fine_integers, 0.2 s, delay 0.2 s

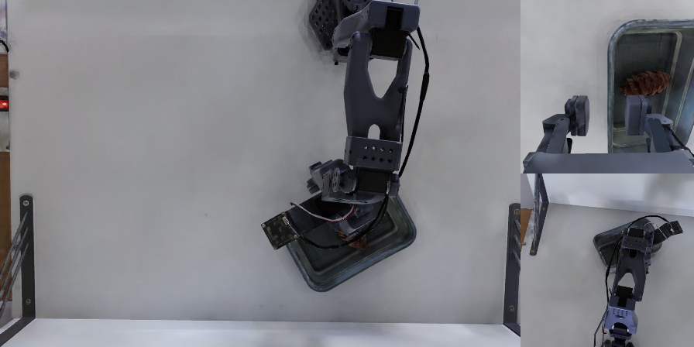R 239 -22 58, 24 -5 -97, 85 50 18, 40. Camera 156 -128 729, 7 1 -100, -2 100 1
23873,-2222,5801,14554,25147,1074,3962

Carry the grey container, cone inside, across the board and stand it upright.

23767,-2026,5088,14526,25136,1095,0
